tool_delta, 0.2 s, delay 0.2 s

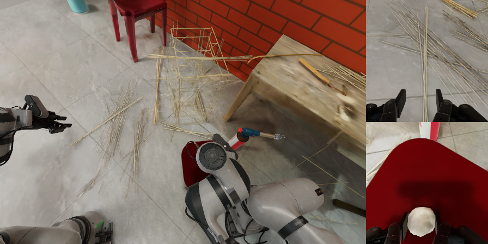R 174 710 153, 21 96 17, 62 0 -78, 43. L -530 727 343, 39 83 39, 69 1 -72, 51. Camera 919, 7 89 45, 100 -8 0

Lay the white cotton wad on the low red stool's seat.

R500500480500500500537 L500500500500500500499
